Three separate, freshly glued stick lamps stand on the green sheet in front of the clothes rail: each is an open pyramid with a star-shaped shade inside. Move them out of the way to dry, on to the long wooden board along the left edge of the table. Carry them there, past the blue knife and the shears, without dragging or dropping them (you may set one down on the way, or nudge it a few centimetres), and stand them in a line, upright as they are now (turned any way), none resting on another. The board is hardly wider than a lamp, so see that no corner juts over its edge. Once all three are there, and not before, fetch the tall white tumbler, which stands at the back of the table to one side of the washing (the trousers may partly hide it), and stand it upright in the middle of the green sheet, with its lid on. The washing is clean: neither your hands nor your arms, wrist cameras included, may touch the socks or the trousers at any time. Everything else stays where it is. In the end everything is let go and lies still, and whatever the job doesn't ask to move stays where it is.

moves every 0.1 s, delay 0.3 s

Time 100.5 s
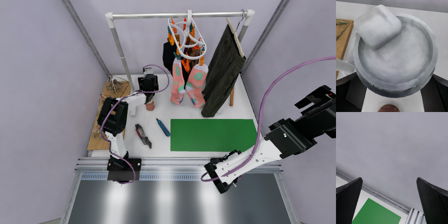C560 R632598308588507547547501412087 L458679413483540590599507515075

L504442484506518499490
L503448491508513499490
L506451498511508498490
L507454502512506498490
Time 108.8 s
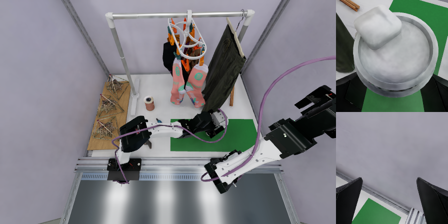C560 R632598308588507547547501412087 L565678330587538532534502406075

L510497492503504496490
L508497492502504497490
L506502491502504498490
L505507491502504499490
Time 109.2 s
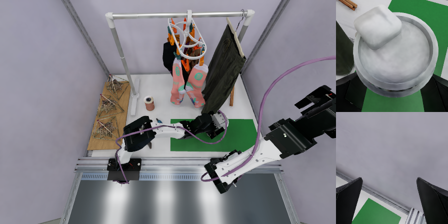C560 R632598308588507547547501412087 L568682330587536532534502406075

L504509491502504500490
L503511491501504500490
L503508490501504501490
L503505490501504500490
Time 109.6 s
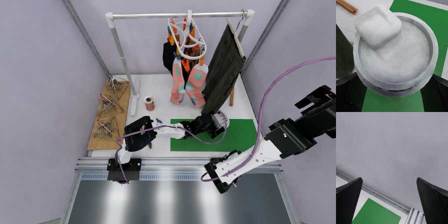C560 R632598308588507547547501412087 L569682330588534533534502406075

L502505491501504501490
L502505491501504501490
L502505491501504501490
L502505491501504501490
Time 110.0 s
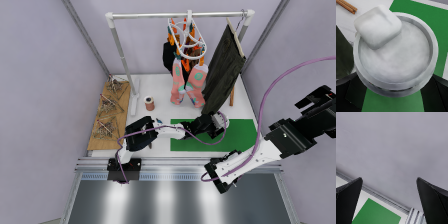C560 R632598308588507547547501412087 L569683330588533533534502406075

L502505491501504501490
L501505492500503501490
L500505494500503501490
L499504496
L499504498
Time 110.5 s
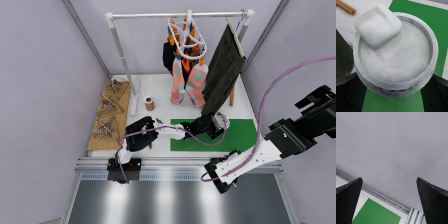C560 R632598308588507547547501412087 L569683329589532532533503406075

L499504499
L499504499
L499504500
L499504499
